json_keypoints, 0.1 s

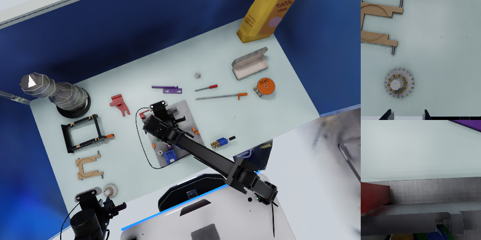R 447 -21 42, 47 -3 -88, -8 -100 -1, 16. L 230 271 193, 46 -2 -89, -2 -100 1, 26. Camera 284 -35 968, 14 -6 -99, -37 -93 0
{"right": {"points": [390.2, -17.9, 148.2, 448.3, -3.2, 42.7, 445.5, -38.9, 42.3]}, "left": {"points": [174.5, 273.4, 299.4, 229.8, 248.5, 193.3, 230.7, 294.1, 192.9]}}

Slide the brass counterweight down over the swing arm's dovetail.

{"right": {"points": [389.9, -18.2, 148.0, 448.5, 2.9, 42.5, 444.7, -45.6, 42.0]}, "left": {"points": [174.5, 273.3, 299.4, 229.7, 248.6, 193.3, 230.5, 294.0, 192.8]}}
